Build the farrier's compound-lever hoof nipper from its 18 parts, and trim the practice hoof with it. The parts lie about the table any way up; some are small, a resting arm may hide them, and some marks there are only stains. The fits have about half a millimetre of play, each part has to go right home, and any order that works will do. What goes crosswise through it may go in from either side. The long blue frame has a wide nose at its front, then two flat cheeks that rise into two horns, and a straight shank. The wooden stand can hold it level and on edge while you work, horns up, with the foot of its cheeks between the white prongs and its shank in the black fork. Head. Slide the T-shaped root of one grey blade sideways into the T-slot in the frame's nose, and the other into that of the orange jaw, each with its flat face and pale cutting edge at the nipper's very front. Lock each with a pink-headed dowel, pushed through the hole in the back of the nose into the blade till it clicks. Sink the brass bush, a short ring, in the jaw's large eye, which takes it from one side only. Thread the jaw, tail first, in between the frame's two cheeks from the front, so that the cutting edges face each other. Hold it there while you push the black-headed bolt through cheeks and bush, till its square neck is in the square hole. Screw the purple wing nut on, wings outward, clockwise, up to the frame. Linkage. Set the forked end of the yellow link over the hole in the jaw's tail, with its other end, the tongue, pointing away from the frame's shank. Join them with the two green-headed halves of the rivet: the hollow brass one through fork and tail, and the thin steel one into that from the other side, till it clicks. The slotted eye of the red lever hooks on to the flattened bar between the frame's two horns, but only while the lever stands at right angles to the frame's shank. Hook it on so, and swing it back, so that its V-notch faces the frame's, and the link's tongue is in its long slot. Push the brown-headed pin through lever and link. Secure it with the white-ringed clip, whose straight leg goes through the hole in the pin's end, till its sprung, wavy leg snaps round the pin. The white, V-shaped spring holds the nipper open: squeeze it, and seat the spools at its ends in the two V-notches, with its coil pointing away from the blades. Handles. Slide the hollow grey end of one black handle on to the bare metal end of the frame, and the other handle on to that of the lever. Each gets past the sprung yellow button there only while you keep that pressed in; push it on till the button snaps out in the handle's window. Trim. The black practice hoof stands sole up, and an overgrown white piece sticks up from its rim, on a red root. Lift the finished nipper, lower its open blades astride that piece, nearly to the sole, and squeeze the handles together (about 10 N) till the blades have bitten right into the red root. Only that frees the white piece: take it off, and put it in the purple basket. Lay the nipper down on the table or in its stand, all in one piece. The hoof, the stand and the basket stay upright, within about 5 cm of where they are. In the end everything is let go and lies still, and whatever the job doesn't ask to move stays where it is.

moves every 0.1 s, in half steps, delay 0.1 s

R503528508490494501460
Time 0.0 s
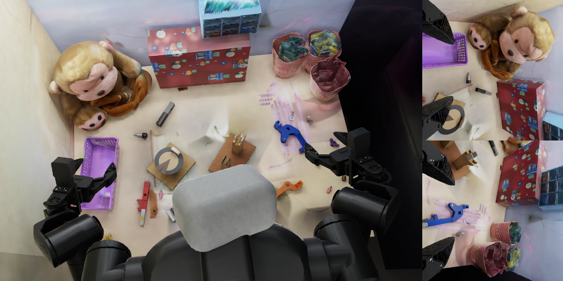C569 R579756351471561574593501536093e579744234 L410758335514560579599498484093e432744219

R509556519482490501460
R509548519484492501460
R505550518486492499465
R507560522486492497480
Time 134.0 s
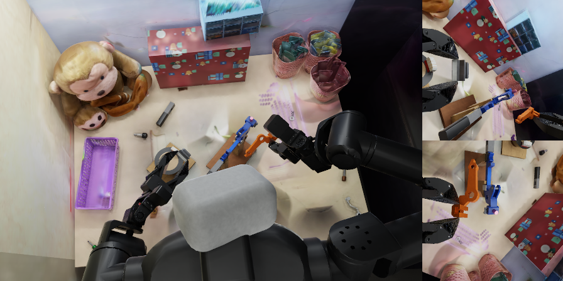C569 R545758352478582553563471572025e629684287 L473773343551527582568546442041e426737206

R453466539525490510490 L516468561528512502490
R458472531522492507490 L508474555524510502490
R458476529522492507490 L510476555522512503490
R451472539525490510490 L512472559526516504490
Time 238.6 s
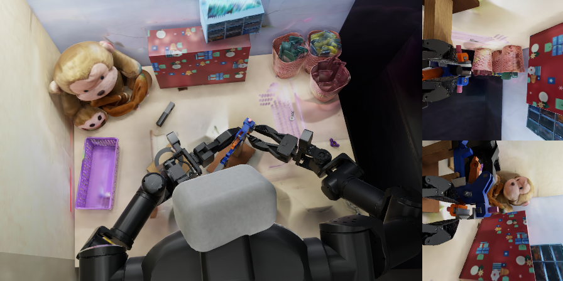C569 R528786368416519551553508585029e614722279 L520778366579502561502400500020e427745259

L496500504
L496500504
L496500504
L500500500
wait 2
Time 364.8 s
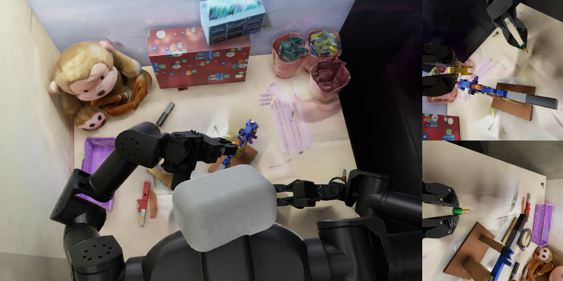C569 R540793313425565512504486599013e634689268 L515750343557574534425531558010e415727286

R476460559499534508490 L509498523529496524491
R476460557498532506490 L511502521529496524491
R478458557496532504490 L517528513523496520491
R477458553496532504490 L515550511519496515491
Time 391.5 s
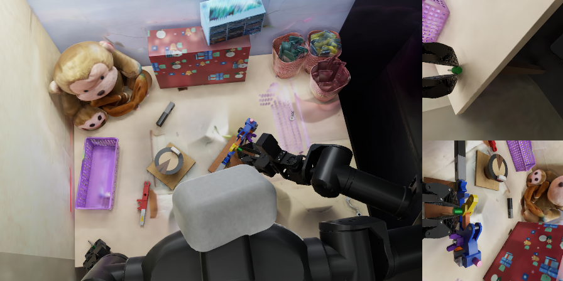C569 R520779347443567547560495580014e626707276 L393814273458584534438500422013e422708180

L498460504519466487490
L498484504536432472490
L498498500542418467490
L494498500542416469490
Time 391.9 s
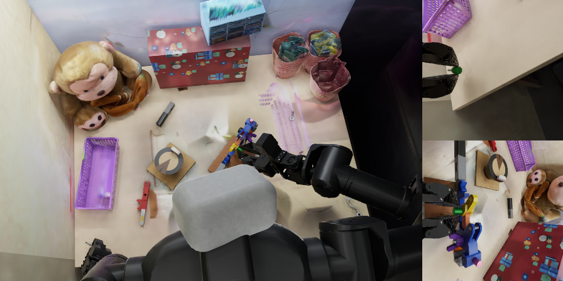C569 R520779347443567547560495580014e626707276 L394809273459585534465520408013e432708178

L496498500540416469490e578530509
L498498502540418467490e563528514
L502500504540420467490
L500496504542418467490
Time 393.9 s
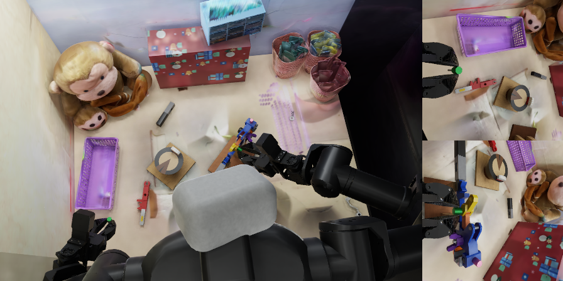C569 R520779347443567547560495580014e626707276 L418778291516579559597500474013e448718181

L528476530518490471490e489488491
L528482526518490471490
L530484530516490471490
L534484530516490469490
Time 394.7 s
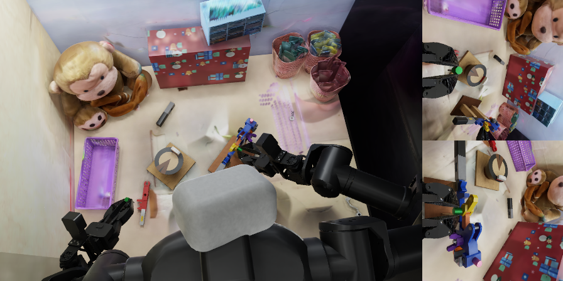C569 R520779347443567547560495580014e626707276 L434769305537548580590461482013e447717181

L551484545514494463490e495522516
L551488545512496463490e491522517
L555492544508500464490
L557488548508500464490
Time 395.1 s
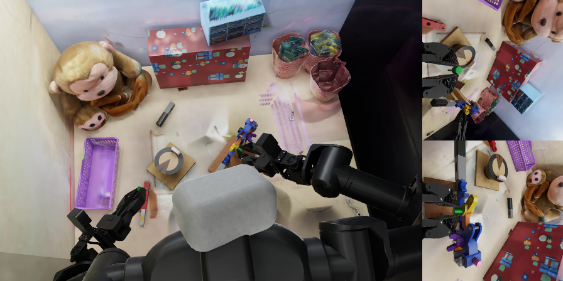C569 R520779347443567547560495580014e626707276 L444766314544530584578441480013e446722184

L536492532505500478490e479514513
L536496532503502478490e461512514
L548500535500506474490
L544498533500504476490
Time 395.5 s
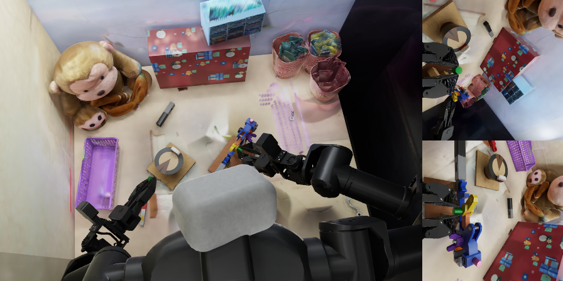C569 R520779347443567547560495580014e626707276 L453764322550518585565428477013e443727189

L542496537499506478490e464524532
L549498543496510474490e449528541
L548500537495510480490
L548500539493512482490
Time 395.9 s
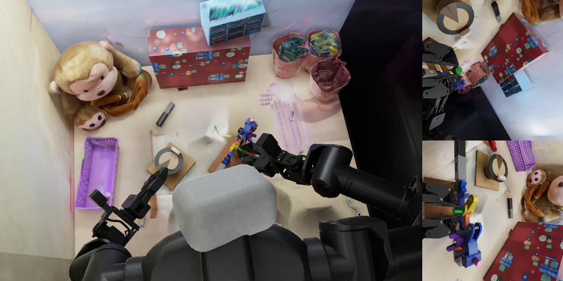C569 R520779347443567547560495580014e626707276 L462764329556510582550417476013e437733197

L553502544491514477490e454530561
L543498541493514482490e446522555
L548508535489518485490
L553508544485520483490
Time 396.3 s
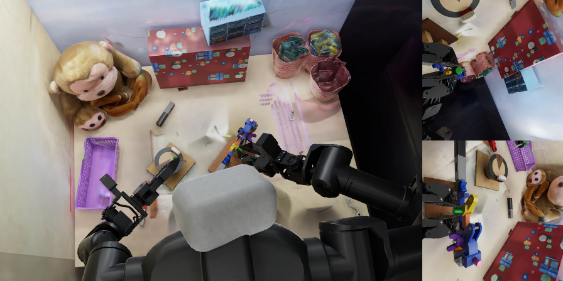C569 R520779347443567547560495580014e626707276 L472764337564506576536409477013e430738207

L543502541489516487490
L544504539489516489490e467516574
L551510541483520489490e462516590
L540510533486518493490
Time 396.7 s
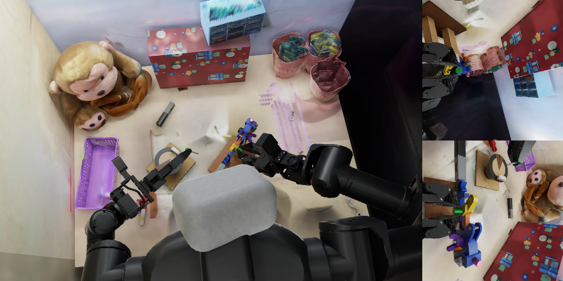C569 R520779347443567547560495580014e626707276 L481765344574507567523404484013e426743222

L540510535486520493490
L550518539478522493490
L536508534486516495490
L536512532486516495490
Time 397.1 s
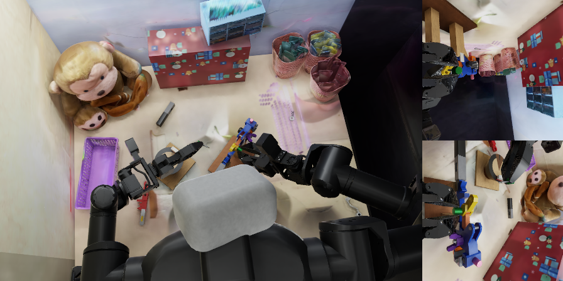C569 R520779347443567547560495580014e626707276 L490768351583510555517402493013e423745240

L546524533478522493490
L538512531484518495490
L529518522490512497490
L527528514490510497490e497486554
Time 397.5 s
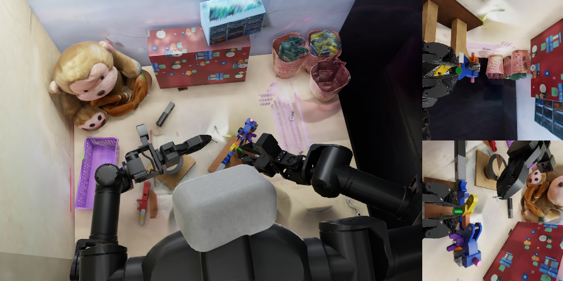C569 R520779347443567547560495580014e626707276 L497772357589512544513401502013e423745257

L529528512488510497490e499486554
L521524509490508497490
L516518507492508497490
L516514505494506498490
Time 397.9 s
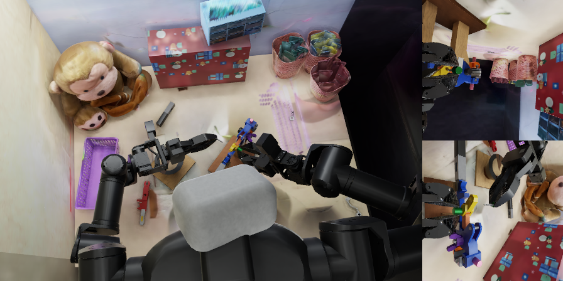C569 R520779347443567547560495580014e626707276 L501777359592513538511401509013e424742265

L512510505496504500490
L510506501
L510502499
L510500495e494498502
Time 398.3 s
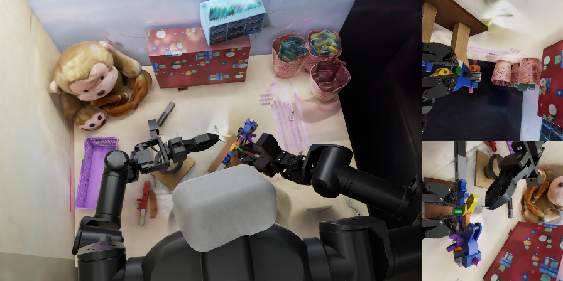C569 R520779347443567547560495580014e626707276 L503779359593514535511401511013e424741269

L512500493e492498497
L511502489
L509500491
L504500494
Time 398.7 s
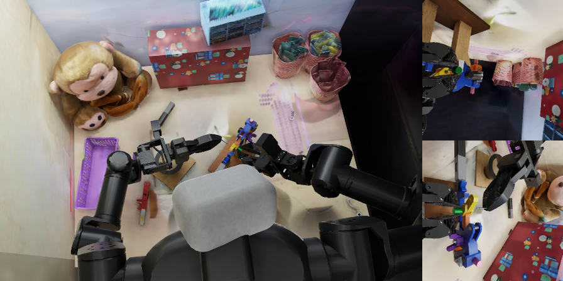C569 R520779347443567547560495580014e626707276 L505779358593514535511401511013e424741269

hold
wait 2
L506496504
L509496509
L509494511
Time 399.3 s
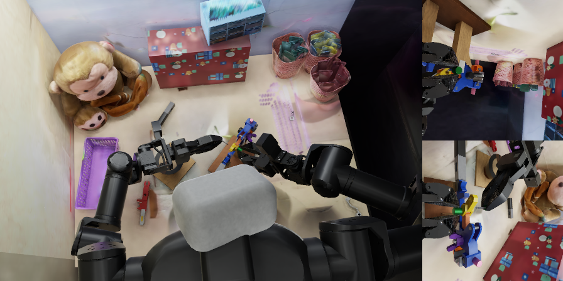C569 R520779347443567547560495580014e626707276 L506779358593514535511401511013e424742268

L510496503
L508498497
L510498493
L510500493
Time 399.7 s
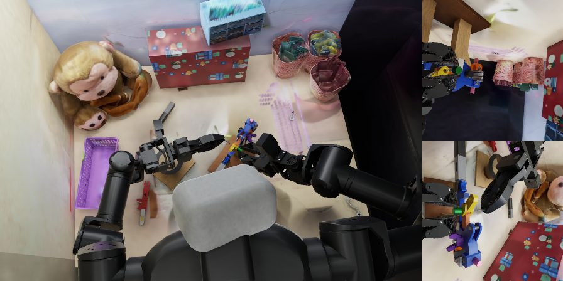C569 R520779347443567547560495580014e626707276 L508779359593514535511401511013e425742269

L510498495
L506498498e492500493
Le490498495
hold
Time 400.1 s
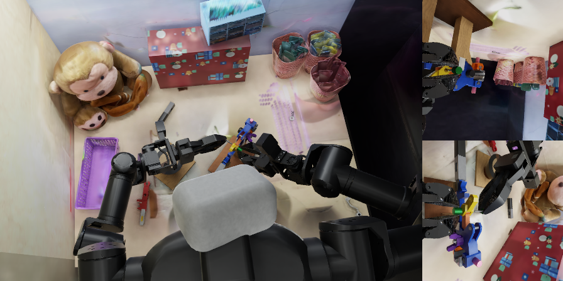C569 R520779347443567547560495580014e626707276 L509779358593514535511401511013e425742268

hold
L498496502
hold
hold
hold
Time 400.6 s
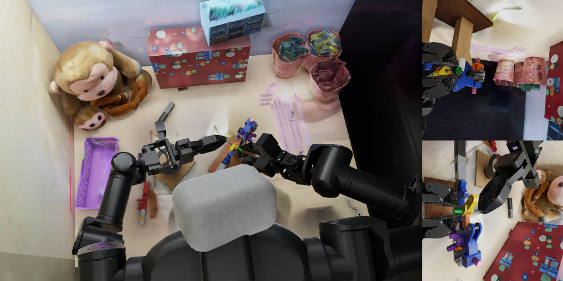C569 R520779347443567547560495580014e626707276 L509779358593514535511401511013e425742268

hold
L502500498502498500508
L504500496502500502500
L504504494
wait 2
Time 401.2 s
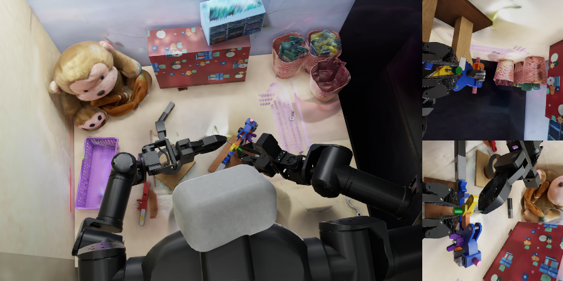C569 R520779347443567547560495580014e626707276 L509778358593514535511401510014e424742267

hold
hold
L502502498
L504504496
L504502498
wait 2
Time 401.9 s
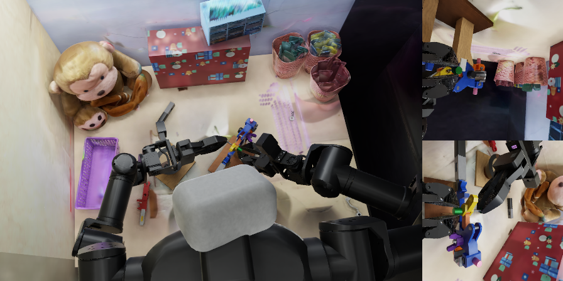C569 R520779347443567547560495580014e626707276 L510779357592515535512401510014e425742267

hold
L504498500
L504498498
L504498498
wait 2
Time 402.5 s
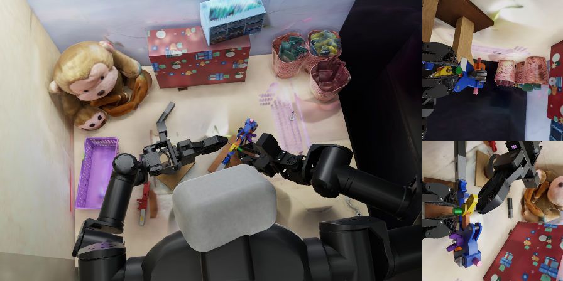C569 R520779347443567547560495580014e626707276 L510779357593515535512401510014e425743266

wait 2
L504500496
L506500494
L506502494
L508502495
L508500495
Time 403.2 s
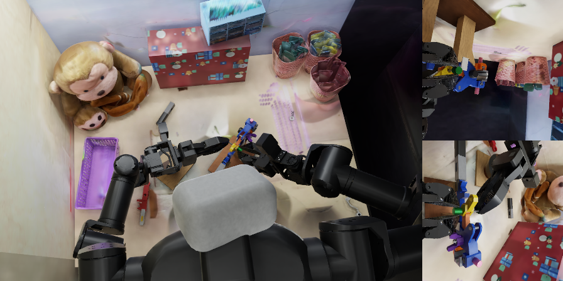C569 R520779347443567547560495580014e626707276 L511778356593514535512401510014e425743266

L508500495
L506502494e492498499
L508502493e490498499
L507502490
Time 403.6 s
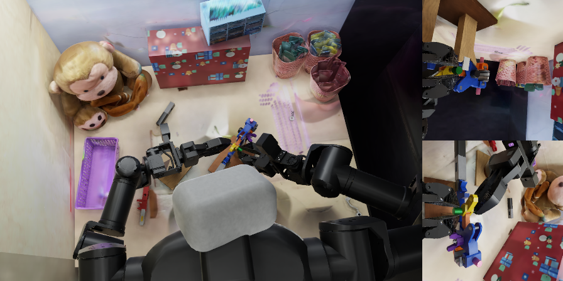C569 R520779347443567548560495580014e626707276 L513778355592514535511401510014e425743264

L507500492
L505502492
L505502492
L504502494
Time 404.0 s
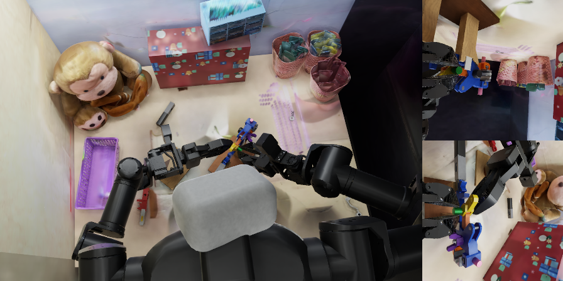C569 R520779347443567548560495580014e626707276 L514778354592514536512401510014e425743264

L502502496
L500502496
L500502496
L500502496
L500502496
L502502496
hold
L500500498500502500514
L500500498500502500507
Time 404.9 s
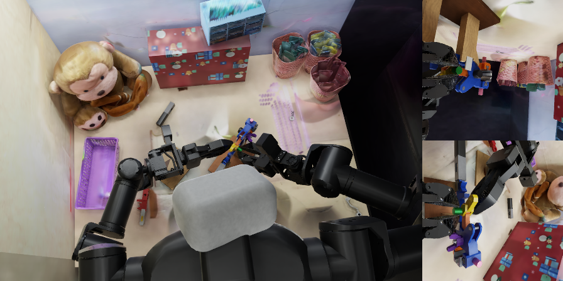C569 R520779347443567547560495580014e626707276 L515779354592514535512401510015e425744263

hold
hold
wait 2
L498498504
L494500506
